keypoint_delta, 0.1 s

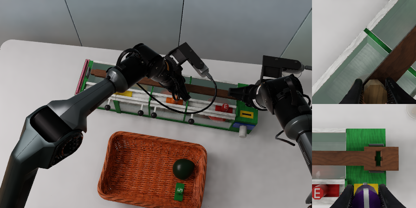R 262 750 358, 7 91 41, 98 0 -18, 22. L 61 815 437, 33 92 22, 56 0 -83, 18. Camera 939, 0 91 41, 100 0 0

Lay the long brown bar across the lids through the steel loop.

R503506509513501497490500501 L497501501492500510507500488
